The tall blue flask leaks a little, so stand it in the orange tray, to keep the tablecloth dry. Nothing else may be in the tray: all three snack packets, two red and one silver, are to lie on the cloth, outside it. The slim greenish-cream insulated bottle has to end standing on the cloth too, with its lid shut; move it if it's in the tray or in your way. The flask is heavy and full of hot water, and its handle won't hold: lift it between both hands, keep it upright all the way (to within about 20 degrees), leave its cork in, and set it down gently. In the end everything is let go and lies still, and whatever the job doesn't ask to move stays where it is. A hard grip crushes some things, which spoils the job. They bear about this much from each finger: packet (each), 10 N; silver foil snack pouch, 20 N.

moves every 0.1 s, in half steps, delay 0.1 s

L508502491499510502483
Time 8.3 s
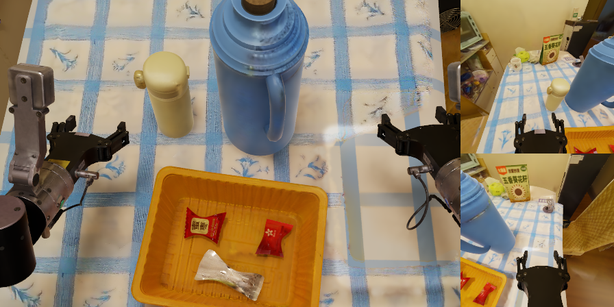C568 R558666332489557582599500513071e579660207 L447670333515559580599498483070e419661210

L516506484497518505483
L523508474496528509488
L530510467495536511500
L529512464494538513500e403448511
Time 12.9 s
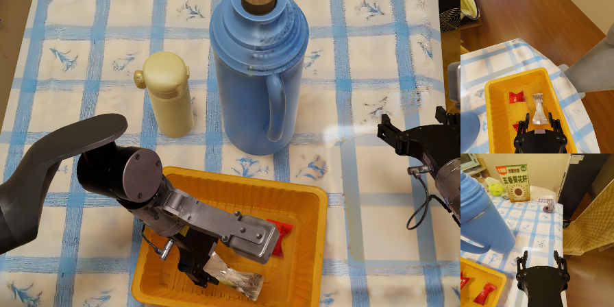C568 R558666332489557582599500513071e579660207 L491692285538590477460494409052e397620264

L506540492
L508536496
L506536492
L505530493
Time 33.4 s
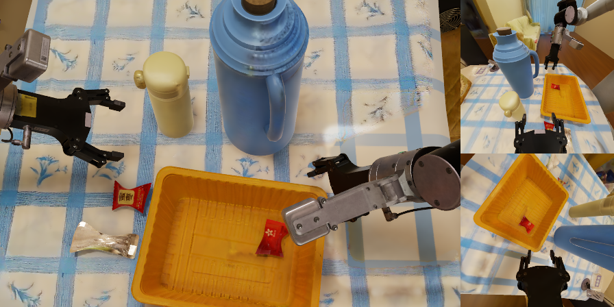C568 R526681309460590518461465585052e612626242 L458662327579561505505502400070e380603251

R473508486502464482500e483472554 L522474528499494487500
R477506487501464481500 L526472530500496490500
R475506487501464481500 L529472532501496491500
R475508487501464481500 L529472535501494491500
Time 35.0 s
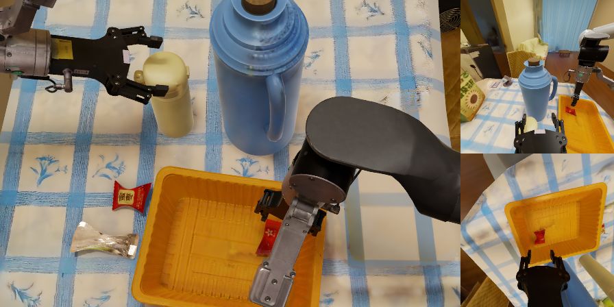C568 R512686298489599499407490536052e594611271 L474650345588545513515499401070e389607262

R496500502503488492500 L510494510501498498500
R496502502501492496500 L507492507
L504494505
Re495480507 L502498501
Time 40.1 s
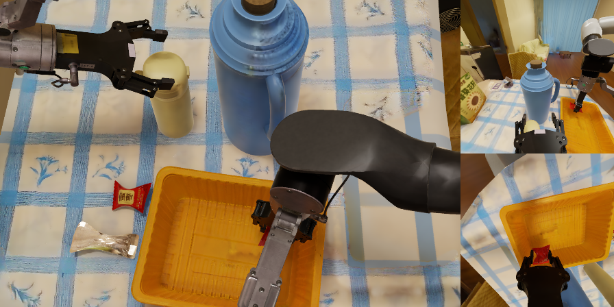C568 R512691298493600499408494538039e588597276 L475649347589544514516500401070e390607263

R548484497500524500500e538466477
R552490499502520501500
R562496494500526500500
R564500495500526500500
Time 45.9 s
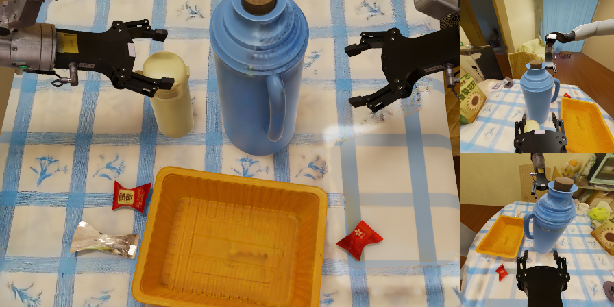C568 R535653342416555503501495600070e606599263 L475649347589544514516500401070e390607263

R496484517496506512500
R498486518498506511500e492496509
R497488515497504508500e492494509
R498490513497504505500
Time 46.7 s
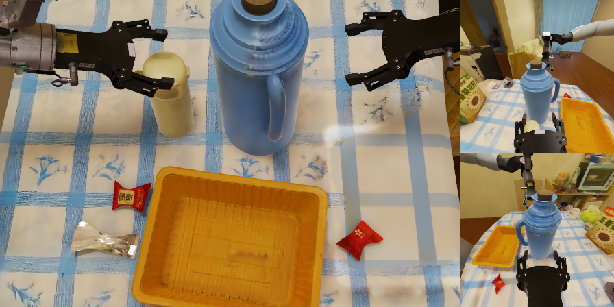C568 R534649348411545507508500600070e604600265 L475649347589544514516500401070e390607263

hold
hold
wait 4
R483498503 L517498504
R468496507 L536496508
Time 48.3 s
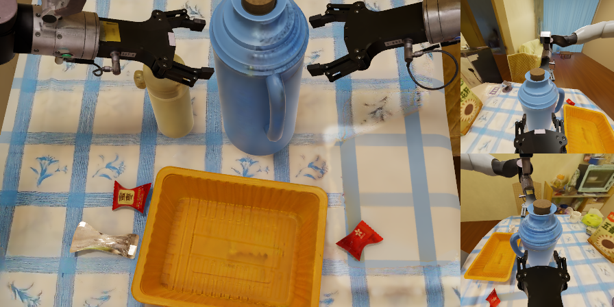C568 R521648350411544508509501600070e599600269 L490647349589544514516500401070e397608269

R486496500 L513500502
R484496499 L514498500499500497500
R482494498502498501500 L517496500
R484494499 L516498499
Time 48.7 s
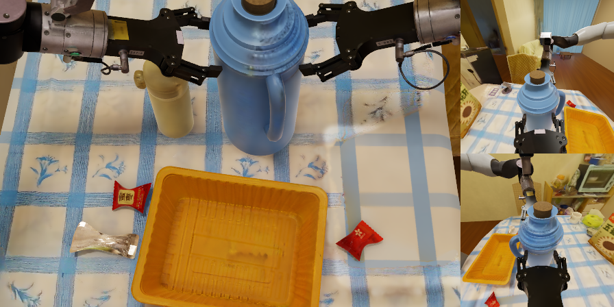C568 R519647350410544507509501600070e599600270 L492647350589543514516499401070e397608269

R491496499 L508502498
R493496500 L507502497
R493496500 L507502497
R493496500 L507502497
R493496500 L507502497
R493496500 L507502497
R494496498 L507502497
R494496498 L507502497
R497494501 L504498498
R499490502 L503496499
R498484503 L503490499
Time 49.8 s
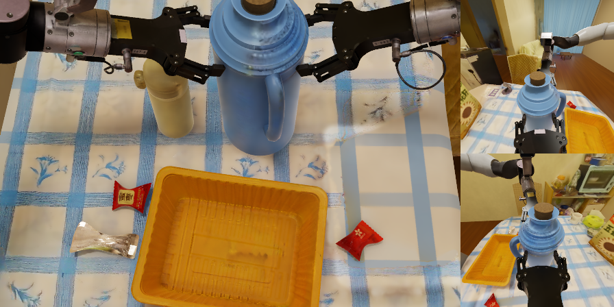C568 R518647350410544507508501600071e598600270 L492647350589543514516499401071e398608270

R498482503 L503484499
R496480502503500502500 L504480501502502497500
R493478503 L507478500
R492478502 L509476497
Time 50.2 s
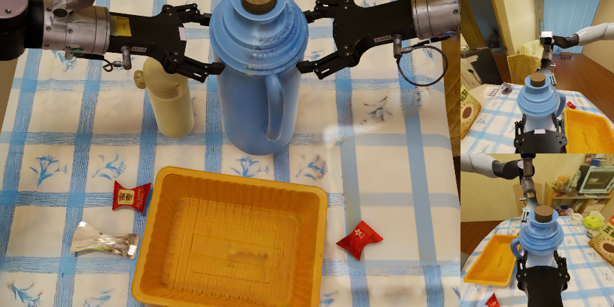C568 R518645350410544507508501600071e599599270 L492645350589543514516499401071e398607270

R488478499502498504500 L512474496503504495500
R487476498504498505500 L515470496503504495500
R482472498504496505500 L518468495503504495500
R482468498503496507500 L521464495503504495500
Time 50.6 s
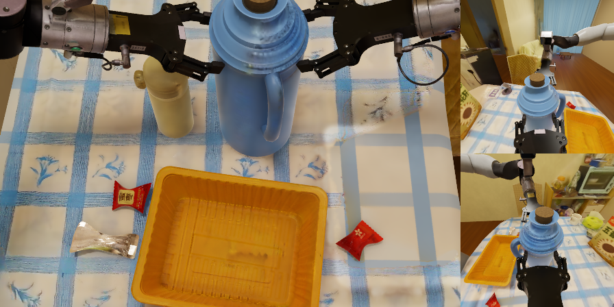C568 R518644350410544507508501600071e599599270 L492644350589543514516499401071e398607270

R479464495503496507500 L522462493505506493500
R478470497504496505500 L520468492505506493500
R479474495504496505500 L520472492502506494500
R479476495504496505500 L518476491502506494500
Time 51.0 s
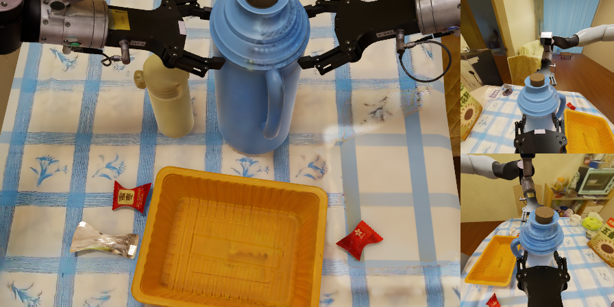C568 R518643350410544507508501600071e599598269 L493642350589543514516500401071e398606270

R479476495502496504500 L520476492503504495500
R479476495502496504500 L520478492503504495500
R479478495504496505500 L520478489502506494500
R479478495503496507500 L520478489502506494500
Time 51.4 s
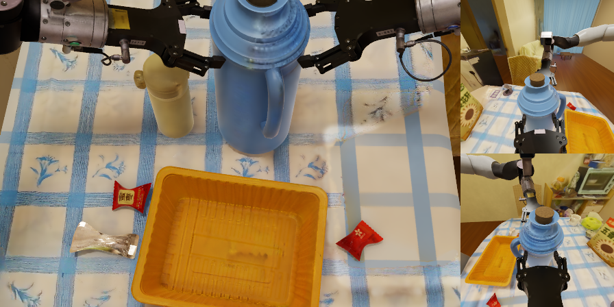C568 R518642350410544507509501600071e599598269 L493642350589543514516500401071e398606270

R479478495503496507500 L520478489502506494500
R479480495504496505500 L520478489502506494500
R479480495504496505500 L520478489503506495500
R479478495504496505500 L518478491503506495500
R480472494502496504500 L518472491502506494500
R477466494502496504500 L521466490502506494500
R476454496504496505500 L524454490503504495500
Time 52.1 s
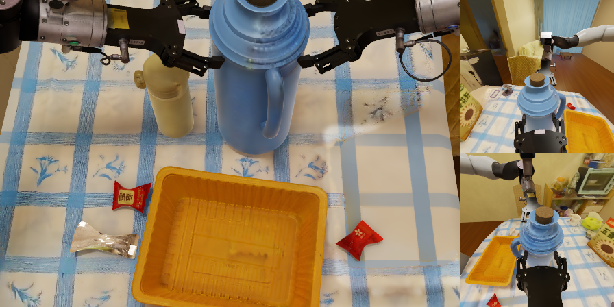C568 R518642350410544507509501600071e599598269 L492642350589543514516499401071e398606270

R475448495503496507500 L526446491503506495500
R475436495503496507500 L526434491505506493500
R475428495503496507500 L527426489503506492500
R474416492505494506500 L526418487503506492500
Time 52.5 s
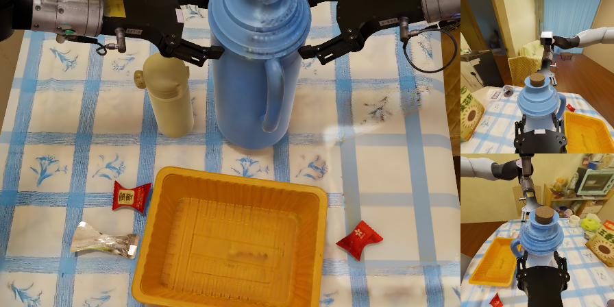C568 R518635351411544508510501600071e600595269 L493635351589543515517499401071e397603270

R472410488505494506500 L525412485503506495500
R468416468504494505500 L521418463505506493500
R463426448504494505500 L517428444504508491500
R461450427504492505500 L512452423503508492500
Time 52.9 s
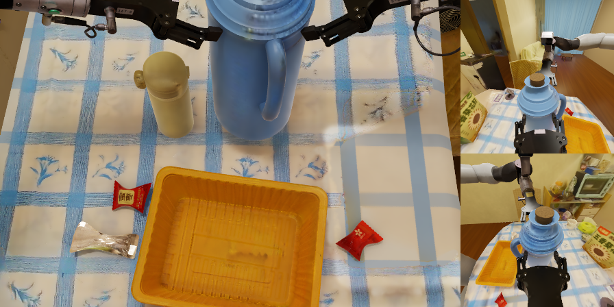C568 R518625348411545509510501599071e603591267 L492625348589543516517500401071e395600268

R460464417504492505500 L511468413503508492500
R465474435504492505500 L515478433503508492500e473516469
R467476436504492505500 L513480431503508492500e476516469
R464474422505494503500 L511478418503508492500
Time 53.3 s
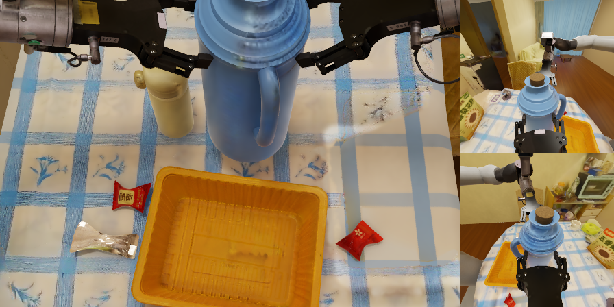C568 R515623337411545509510500600071e610590260 L490622337589542516517500402071e387601261

R468476434502494504500 L512480430500508493500
R469474435502492504500 L512480430503508492500
R467476424505492503500 L508480421503508492500
R469476435504494505500e517510475 L510480432503508492500
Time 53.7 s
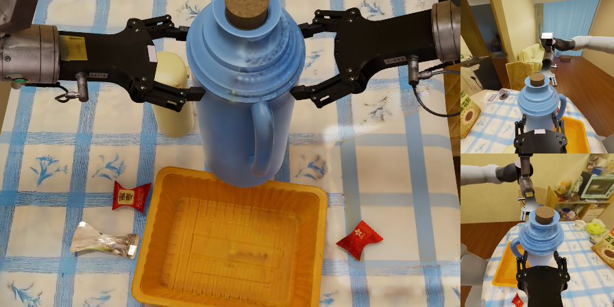C568 R513623326412546509510500600071e615589253 L488622326590541516518501402071e381601252

R469476435502494504500e515512474 L512482430503508492500
R467478424503494502500 L507482420503508492500
R472480435505492503500 L509484431502508494500
R473480433504492505500 L509482431503508492500
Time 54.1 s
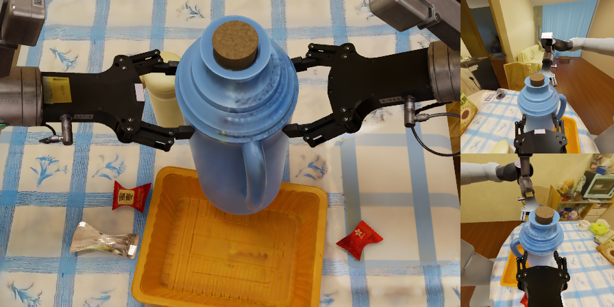C568 R511622316412547509510499600071e619591246 L485622316590540516517501402071e376600243

R470478424503494502500 L507482420503508492500
R474480436502494504500 L508484432502508494500
R474480436505494503500 L509484431503508492500
R473482423505494503500 L505486419503508492500
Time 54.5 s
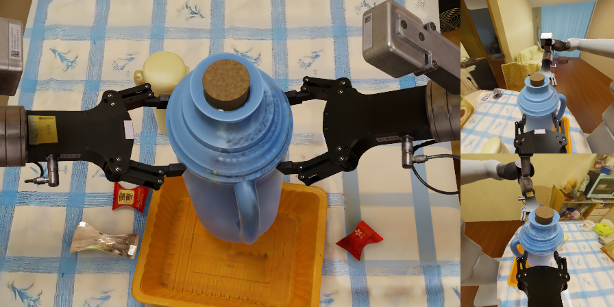C568 R509621304413548509510498600071e622591240 L483622304591538516517502401071e372598232

R477484435502494504500 L508488432500508493500
R481504453502494504500 L511508449502508494500
R482524459502494504500 L512528455502508494500
R482546466501494503500 L512548462499506494500
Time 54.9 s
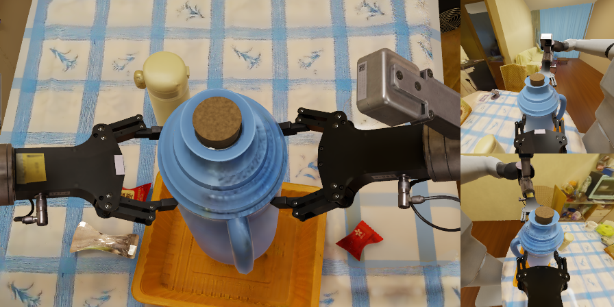C568 R508623297413548509509497600071e624591236 L482624297592537516517502401071e371596225

R483548479501494503500 L515550474499506494500
R484528484502494504500 L516530480501506496500
R485520487501496506500e499518504 L519522484501506496500
R484520489501496506500 L519520486501506496500
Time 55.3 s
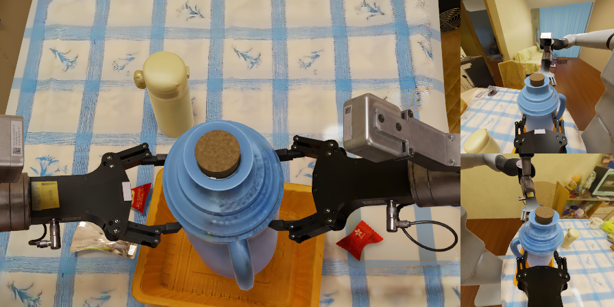C568 R507634295413549509509497600071e624593235 L481634294591537516517502401071e370596224

R485518487501496506500 L519518484499508494500
R484510489501494506500 L517510485502508494500
R484506489501494506500 L517506485502506494500
R484500489502494504500 L519502484502506494500
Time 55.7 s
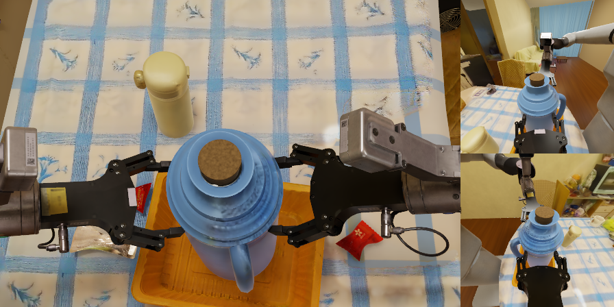C568 R507639295413548509509498600071e624596235 L482640295591537516516502401071e371597225

R484498489502496504500 L520500485502506494500
R484498489502496504500 L519500486502506494500
R484496489501496506500 L517496485501508496500
R484496489503494507500 L517496485502508494500
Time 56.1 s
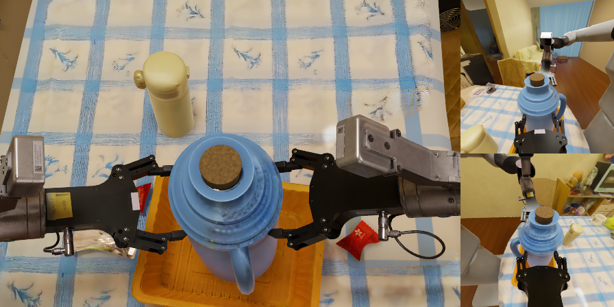C568 R508642295413549509509498600071e624596236 L482643294591537516517502401071e371598226

R482498490503494507500 L520498485502506494500
R482496488502496504500 L520496485500506493500
R482488488502496504500 L520490485502506494500
R483486486502494504500 L519488484501508496500
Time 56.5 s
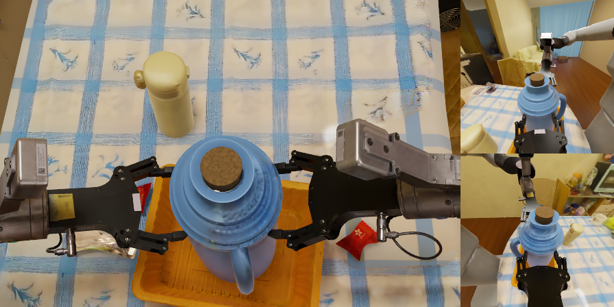C568 R508644295413548509509498600071e623597236 L482645295591537516517502401071e371598226

R486486488502494504500 L517488483501508496500
R487486486502494504500 L514488483501506496500
R487486486502494504500 L514488483501506496500
R486486488502496504500 L516488484501506496500e501512503
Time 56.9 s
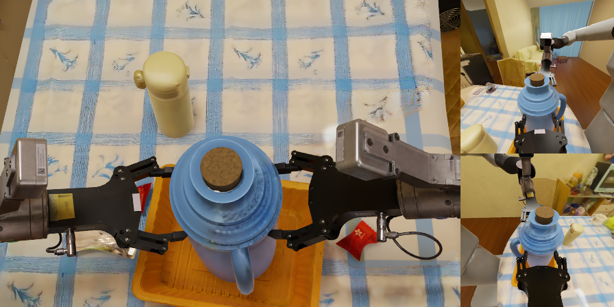C568 R508644295413549509509498600071e623597236 L482645295592537516516502401071e371598226

R486486488502496504500 L516488484501506496500e502512504
R486486488502496504500 L516488484501506496500
R488488489501496506500 L516488484501506496500
R488488489501496506500 L516488484501506496500
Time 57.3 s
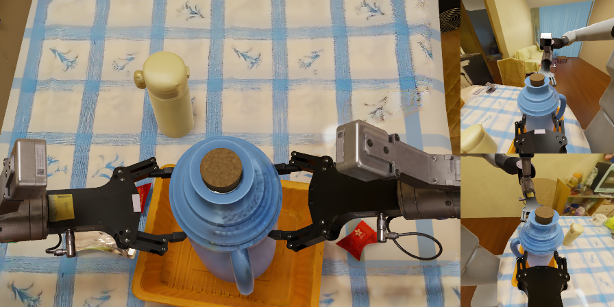C568 R508644295413548509509498600071e623597236 L482645294592537516516502401071e371599226

R488488489502496504500 L516488484501506496500
R488486489502496504500 L516488484501506496500
R488486489502496504500 L515488486501506496500
R491492492502496504500 L511492488501506496500
R495496494502496504500 L507498490501506496500
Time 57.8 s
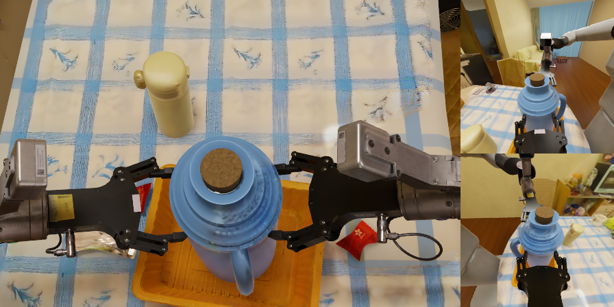C568 R508644295413548509509498600071e623597236 L482645294592537516516502401071e371599226

R499500494 L503500492501506496500
R505502496 L498504496
R516502494 L487502494
R525502495 L476502493
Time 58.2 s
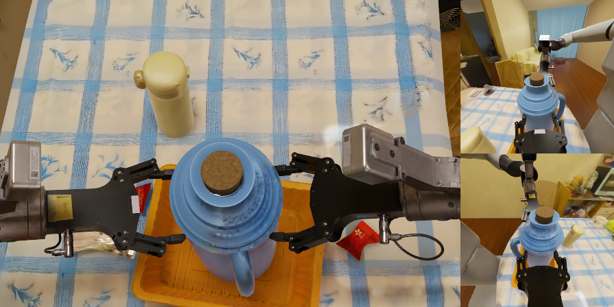C568 R508644294412546507507497600071e624597235 L481645294593535513513502401071e371599225

R540500498 L461500493
R546498497 L455500495
R544496499 L456500497
R526498501 L472502498
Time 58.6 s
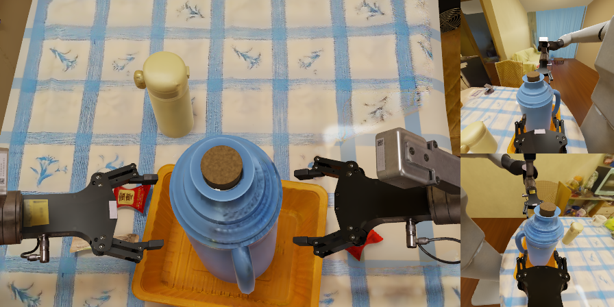C568 R516643292411546507506497600071e625595229 L474644292593534513513502401071e370596221

R520496502 L478500497
R518492498 L479496495
R520492502 L480496498
R518492502 L481496499
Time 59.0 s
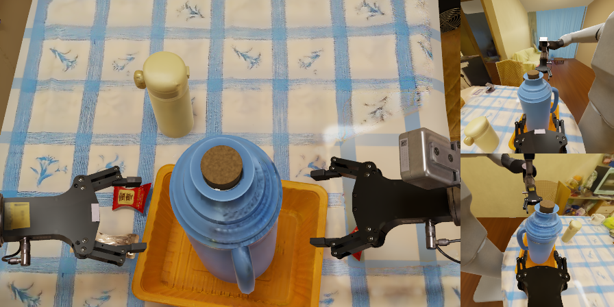C568 R520643292412546507506497600071e626595226 L470643291593535513513501401071e370594218

R516494501 L483496500
R516494501 L483496500
R516494501 L483494500
R512494501 L487496501
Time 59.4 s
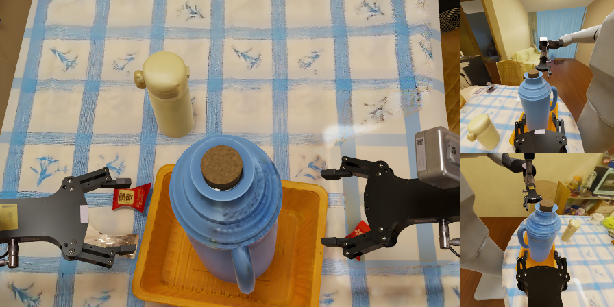C568 R522642292412546507506497600071e627594224 L468642291593535512513501401071e370593217

R506496502 L492498502
R502496501 L496500502
L496500502
hold
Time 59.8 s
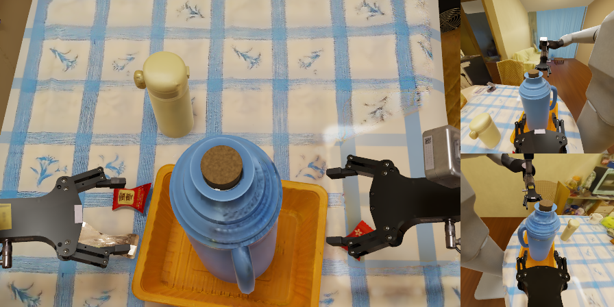C568 R523641292412546507507497600071e627594223 L467642291593535513513501401071e370592216

hold
hold
hold
hold
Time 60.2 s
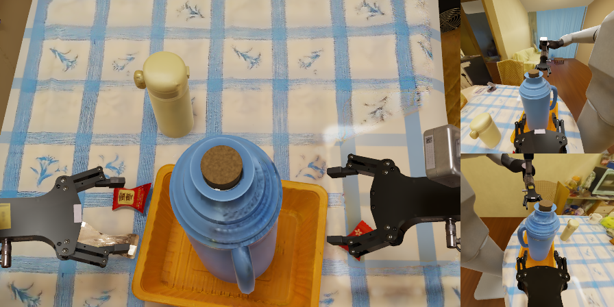C568 R523641292412546507507497600071e627594223 L466642291593535513513502401071e370592216

hold
hold
hold
hold
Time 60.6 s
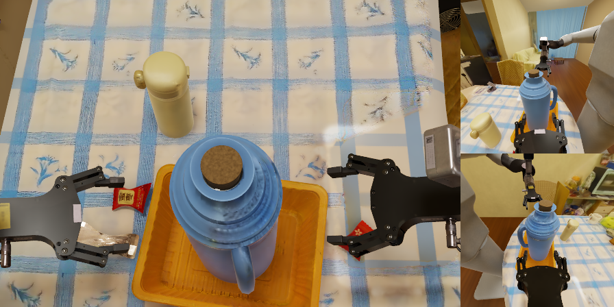C568 R523641292412546507507497600071e627594223 L466642291593535513513502401071e370592216

hold
hold
hold
hold
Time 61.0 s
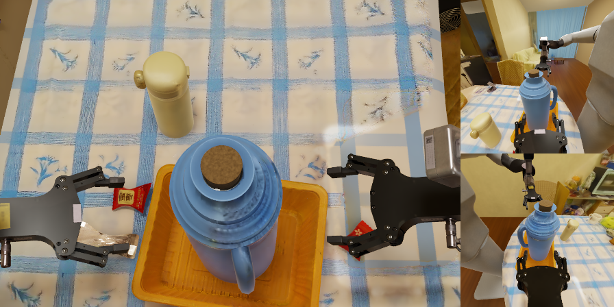C568 R523641292412546507507497600071e627594223 L466642291593535513513502401071e370592216

done
